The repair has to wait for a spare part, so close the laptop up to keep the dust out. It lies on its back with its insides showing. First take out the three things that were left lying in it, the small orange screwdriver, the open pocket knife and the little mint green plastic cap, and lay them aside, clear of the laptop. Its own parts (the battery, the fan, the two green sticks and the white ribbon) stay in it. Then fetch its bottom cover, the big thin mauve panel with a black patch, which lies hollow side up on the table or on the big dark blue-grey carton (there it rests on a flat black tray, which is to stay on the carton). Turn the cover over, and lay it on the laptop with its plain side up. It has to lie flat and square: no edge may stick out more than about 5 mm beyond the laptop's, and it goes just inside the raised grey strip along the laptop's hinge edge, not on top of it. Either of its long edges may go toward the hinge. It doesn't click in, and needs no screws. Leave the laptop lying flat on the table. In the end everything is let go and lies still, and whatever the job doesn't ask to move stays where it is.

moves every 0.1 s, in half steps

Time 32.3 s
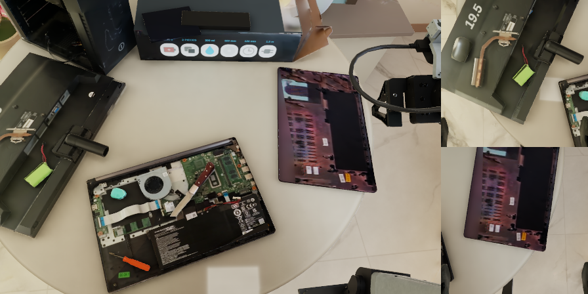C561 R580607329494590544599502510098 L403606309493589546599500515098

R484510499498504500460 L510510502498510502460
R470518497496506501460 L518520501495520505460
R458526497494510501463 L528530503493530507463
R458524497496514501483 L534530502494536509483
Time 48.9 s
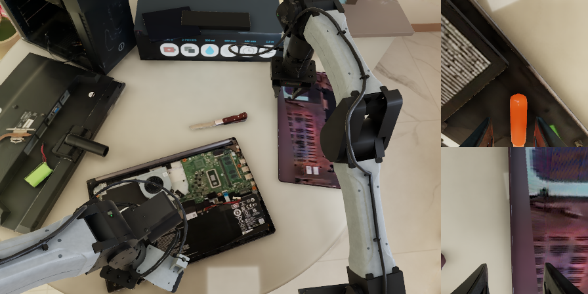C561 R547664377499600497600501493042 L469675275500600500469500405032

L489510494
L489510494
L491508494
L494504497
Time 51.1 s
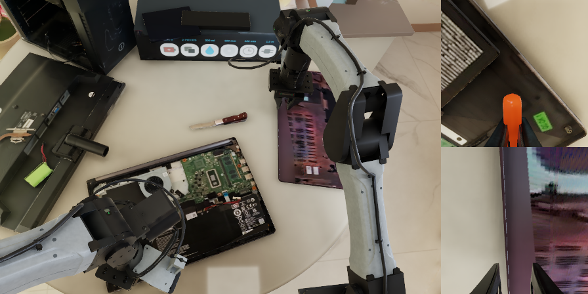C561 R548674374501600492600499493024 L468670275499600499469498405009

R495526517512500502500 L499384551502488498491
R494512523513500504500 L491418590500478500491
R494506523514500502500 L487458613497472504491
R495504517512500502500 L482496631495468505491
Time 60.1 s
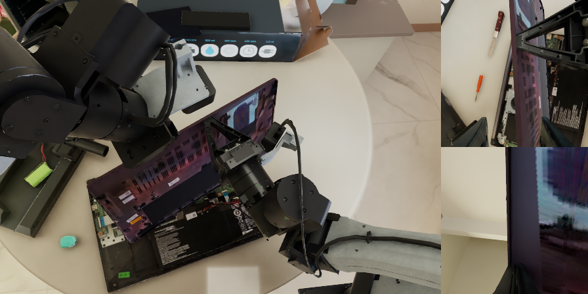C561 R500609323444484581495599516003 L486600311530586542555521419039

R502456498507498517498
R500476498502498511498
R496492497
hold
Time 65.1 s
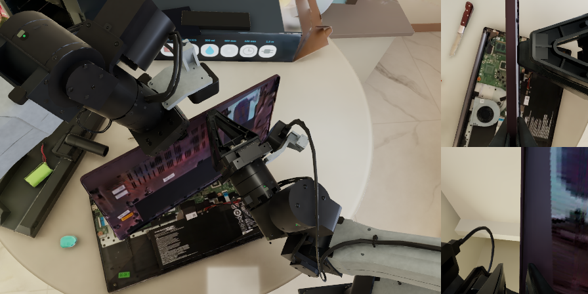C561 R501604321445478580486597518018 L491611315542588521559492419006

R580538457487508494500 L497494506510500504495
R612548485474520487500 L499488506515502507495
R632562533456530482500 L497482506527504511495
R637586568440534473500 L497474506538506517495
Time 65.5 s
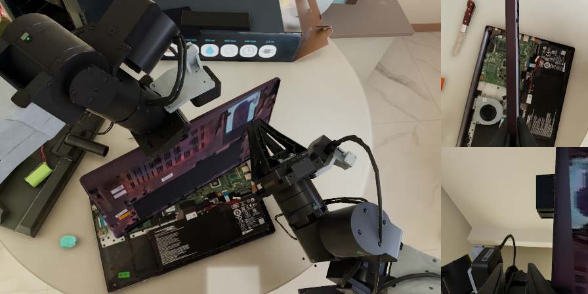C561 R521598316452477585478597514018 L491611314539589524558497418006

R626618584421530462500 L495470503546508518495
R612624572411518463500 L493468505552506519495
R590630544400498469500 L491472507554506519495
R576634519393484476500 L490474509554504519495
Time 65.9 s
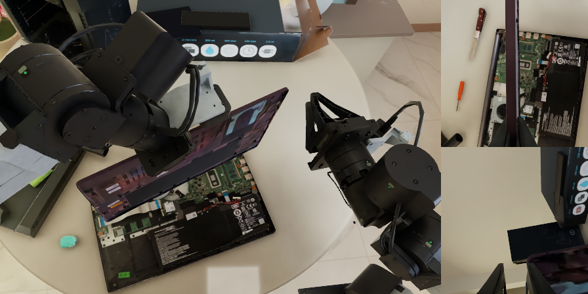C561 R544602331468509594487598486018 L492610311532587536551516416006

R552632491389470483500 L492480511555504520495
R534628469390460491500 L492484511555502520495
R515620450391452500500 L492488509558502518495
R508606439396450505500 L493490507558500516495
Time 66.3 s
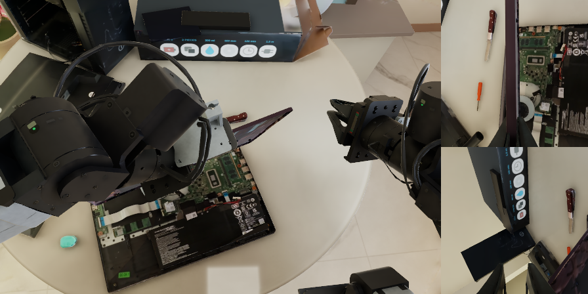C561 R553612334463546580493585448018 L491613307526584548543534417006

R504586432405452508500 L493492503560500514495
R504574428413454510500 L495494503562500515495
R503558425427460510500 L496500501563498513495
R502548431437468510500 L496502499563498513495
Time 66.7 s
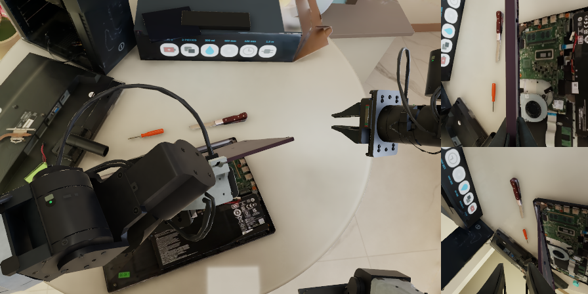C561 R557621331449572546504556417018 L491620301521574563530557423006

R497540437450474508500 L495508495563496511495
R497530445460482507500 L495512493563496511495
R498522453471488505500 L494518487563494509495
R499518461477494504500 L494522485564492507495
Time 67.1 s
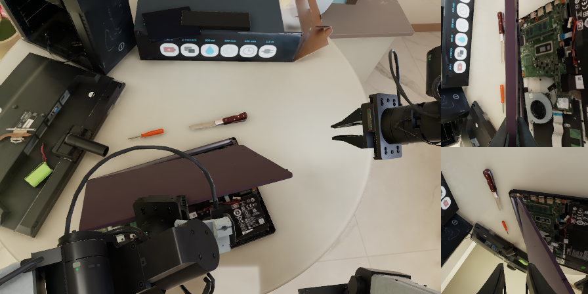C561 R557623327444576532511545412018 L492632294520562576517574435006

R497516467481496503500 L493526481562492505495
R498516473481498503500 L494528479560492502495
R500516476483498503500 L492518485555488499495
R500514478483500503500 L491512490547488496495
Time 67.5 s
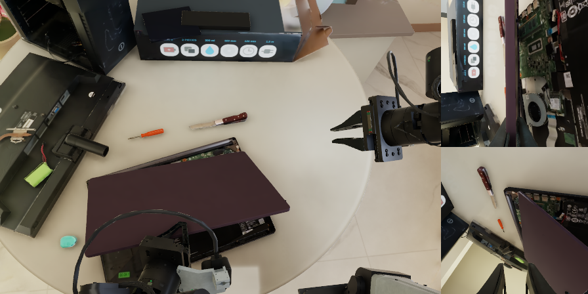C561 R557624326443577530512543410018 L492643286521548585508586450006

R499514480485500504500 L492502499539486495495
R499510484489500502500 L487494504535486496495
R500506490494500501500 L486484510529486495495
R499506494 L484478511525484496495
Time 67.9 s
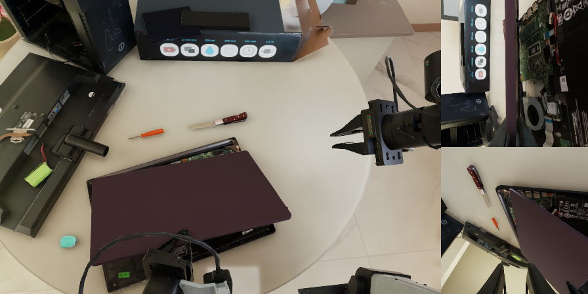C561 R557625323443578526511539409018 L493646285521541589508590456006

R500504498 L482476513521484495495
L482478513521486497495
L482476513519486497495
L482478513519486497495
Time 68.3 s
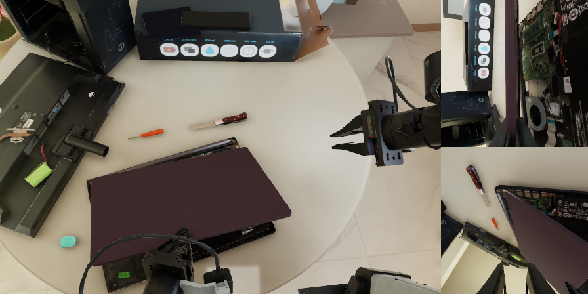C561 R557625323443578526511539408018 L493645285521539590510591459006

L482480511516488499495
L484484509514490500495
L486488508512492500495
L491492505508494501495
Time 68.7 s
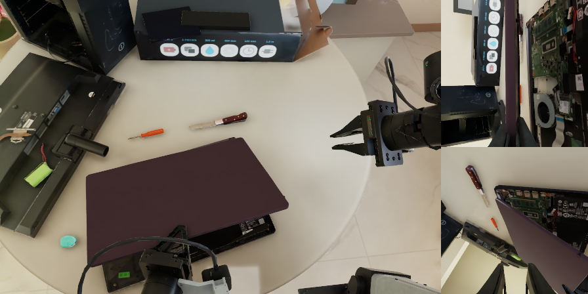C561 R557625323443578525511538408018 L492643286518534592512592463006

L493494503504496501495
hold
hold
hold
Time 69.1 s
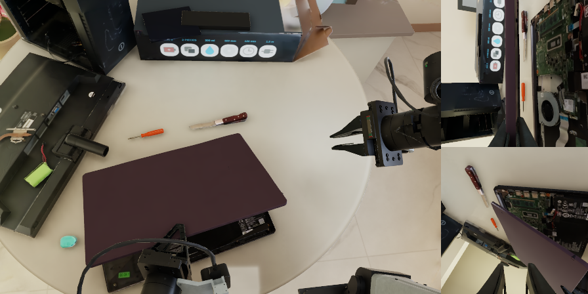C561 R557625323443578525511538408018 L491643287516532593512593466006

hold
L500508500
L502516500
L502528502500498500495
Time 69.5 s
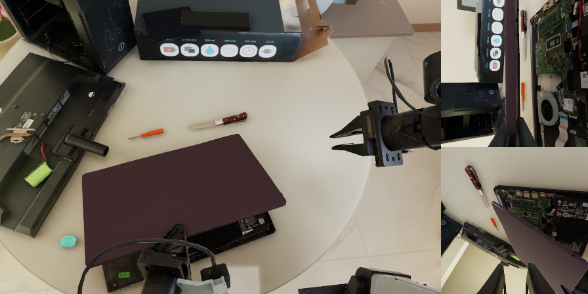C561 R557625323443578525511538408018 L491643287516532593512593466006

L502538502
L499540504
L499536504
L503528505501496492495
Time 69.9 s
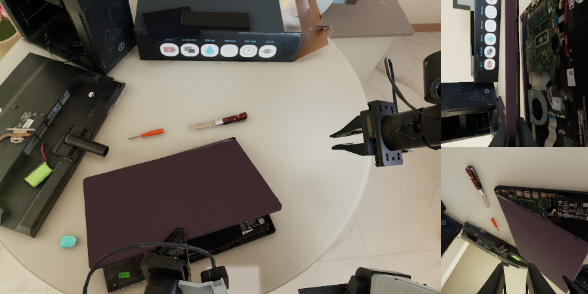C561 R557625323443578525511538408018 L491650287515533593510593466006

L503524505501496492495
L503514505501498494495
L499506504
hold
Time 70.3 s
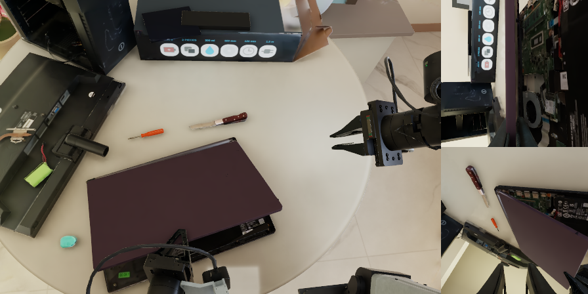C561 R557625323443578526511538408018 L491652287515532593512593466006

hold
L497502504
L495502503
hold
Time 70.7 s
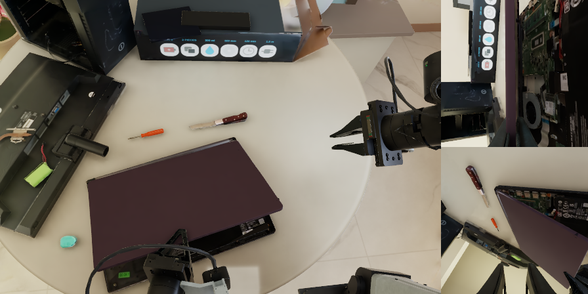C561 R557625323443578526511538408018 L491652287515532594513593466006

hold
hold
hold
hold
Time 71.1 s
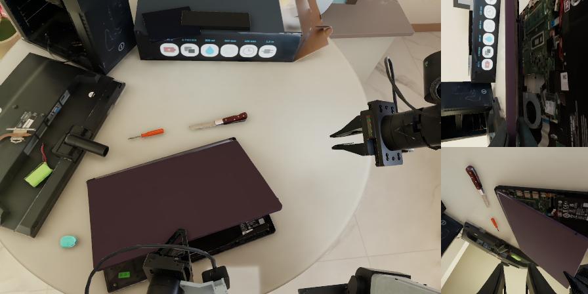C561 R557625323443578526511538408018 L491652287515532594512593466006

hold
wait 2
L502500498500500500514
L502500498500500500513
L502500498498500500510
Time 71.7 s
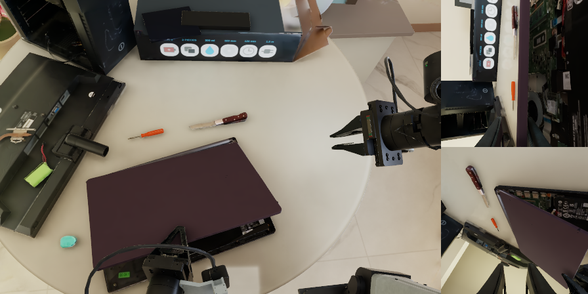C561 R557625323443578526511538408018 L491652287514531594513594467018

L502502498
L502502498
L502502498
L505506497
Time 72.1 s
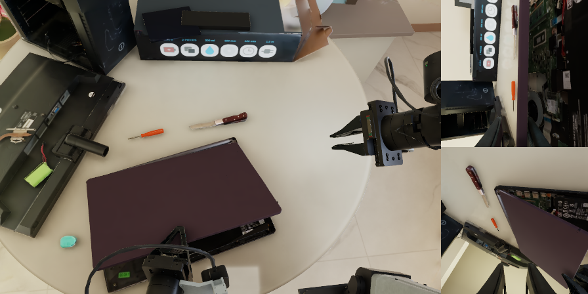C561 R557625323443578526511538408018 L491652287514531594512594467018

L505508497494500497500
L507518493491502494500
L508526491487502494500
L510536488485502493500
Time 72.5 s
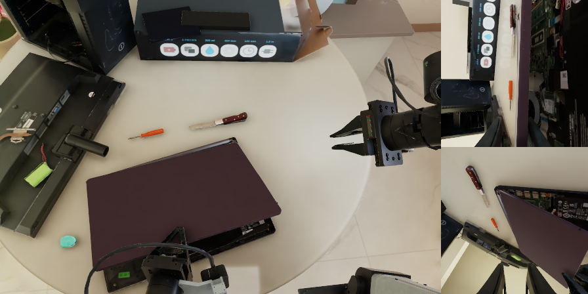C561 R557625323443578526511538408018 L491653287514533593515593465018

L510544488483502495500
L511550486481502495500
L510550488479502494500
L510548488479502494500
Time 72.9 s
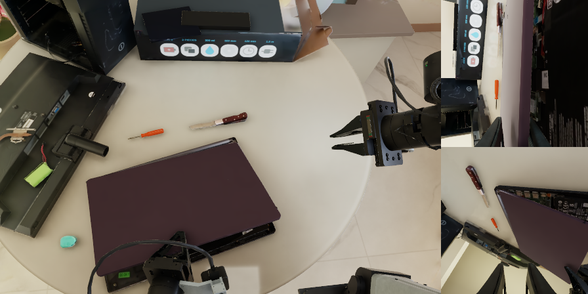C561 R557625323443578526511538408018 L491658286515539591517590459018

L510550488479502494500
L510546488481504495500
L510542488483504495500
L508534489485502495500
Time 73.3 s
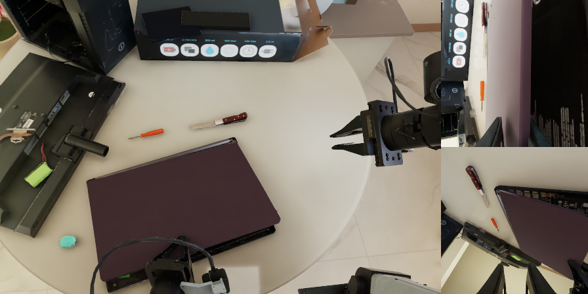C561 R557625323443578526511538408018 L492662285516544588519586453018

L506532491489502496500
L505528493490502498500
L503522494492502499500
L503520494494502499500
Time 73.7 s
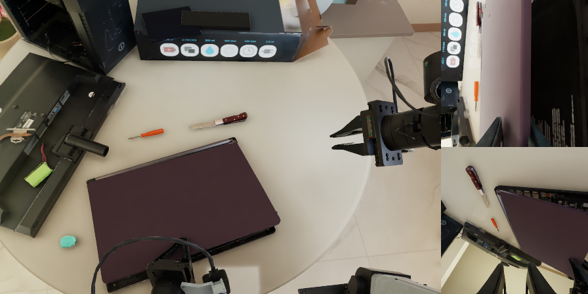C561 R557625323443578526511538408018 L492664284517546587520585451018

L503518496494502499500
L503518496494502499500
L501516496
L498512498
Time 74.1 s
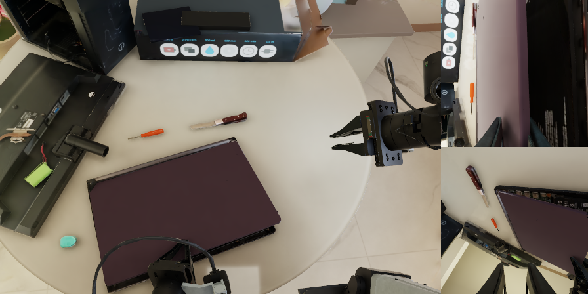C561 R557625323443578526511538408018 L493665284518548586520584449018

L498508500
L498504500
hold
hold
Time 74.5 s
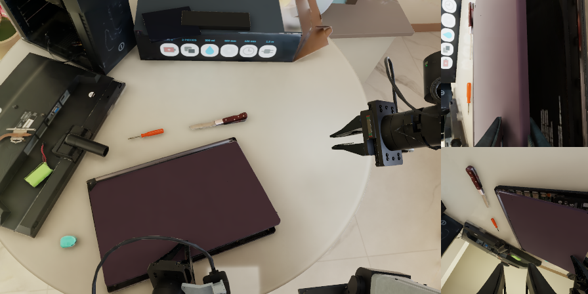C561 R557625323443578526511538408018 L493666283518549586520583448018

hold
L498500502502500502539
L498500502502500502539
L500500500502500502521
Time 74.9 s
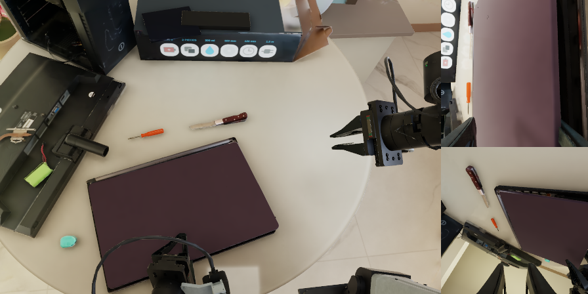C561 R557625323443578526511538408018 L492666283518549586520583448056

L500498500
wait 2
L503496494
L506494487
L507494481
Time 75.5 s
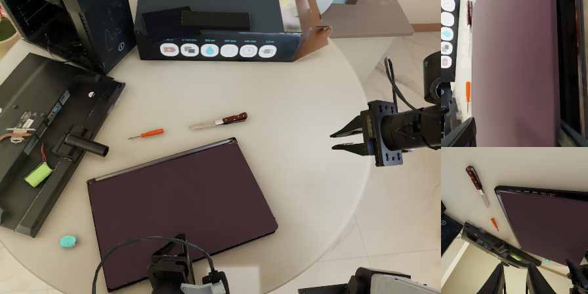C561 R557625323443578526511538408018 L492667283517549585520583448057

L512492476
L510478467
L505466460
L494438452496496497500
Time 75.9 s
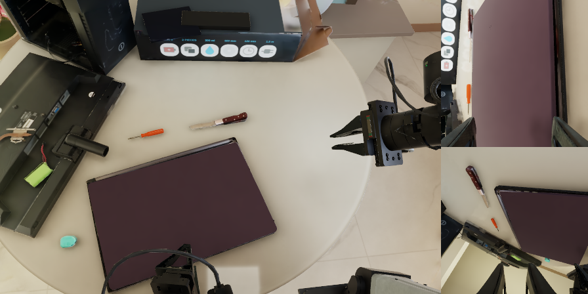C561 R557625323443578526511538408018 L495665278519549585519583448057

L478420448492496497500
L462402459483494495500
L450400469477494494500
L447420479474496500500
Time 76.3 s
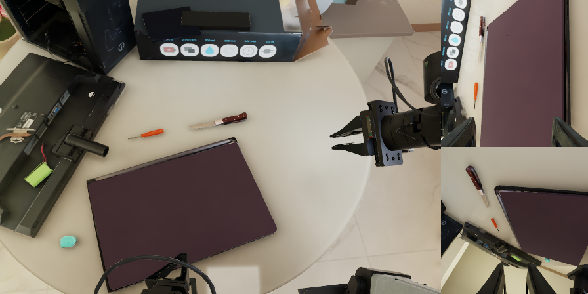C561 R557625323443578526511538408018 L495648271523552582527578443057

L449442479475498504500
L458468483478500508500
L466482486482500509500
L476492488486500508500
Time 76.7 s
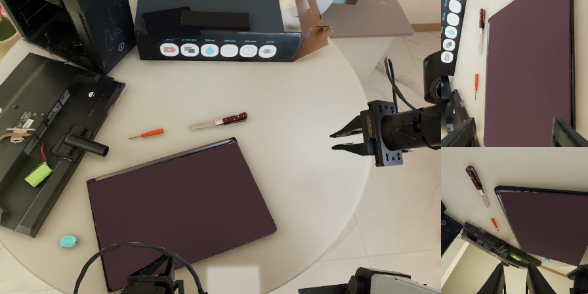C561 R557625323443578526511538408018 L490642269522558578528573438057

L483494491489500504500
L489494492491500503500
L493494493494500501500
L495492493494502499500
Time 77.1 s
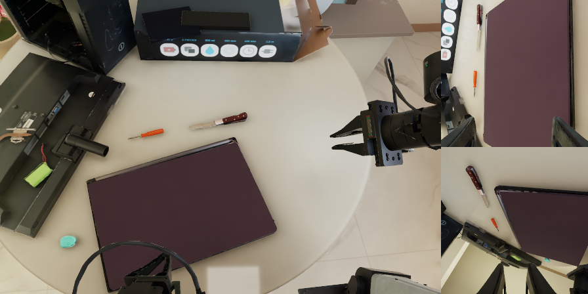C561 R557625323443578526511538408018 L489642269521560578527573437057

L495492493494502499500
L497492495
L499494496
hold
